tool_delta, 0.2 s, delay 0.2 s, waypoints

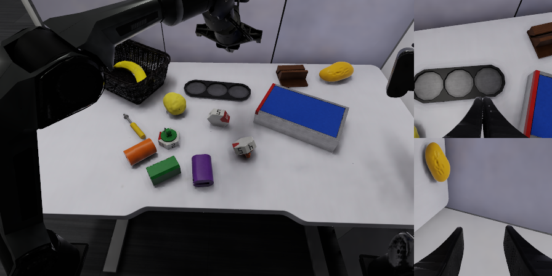R 418 279 435, 13 32 94, -5 -94 32, 36. L 57 324 558, 17 79 59, 97 -2 -25, 0. Camera 536, -1 77 63, 100 1 0

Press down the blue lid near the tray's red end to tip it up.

R512481527502515484499 L489546538501505496500
